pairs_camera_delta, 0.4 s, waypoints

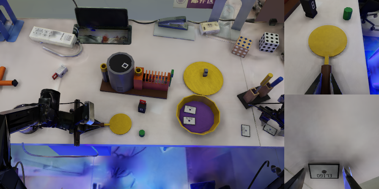R 466 124 879, -2 47 88, 82 51 -25, 56. L -161 109 875, 81 19 56, 11 88 -47, 16. Camera 840, 1 -47 -88

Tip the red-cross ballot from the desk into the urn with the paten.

R: position x=+1 y=+1 z=+2 rotation rx=+0.0 ry=+0.4 rz=+0.3 grip=-7 | L: rotation rx=+0.1 ry=+0.0 rz=-0.1 grip=-16
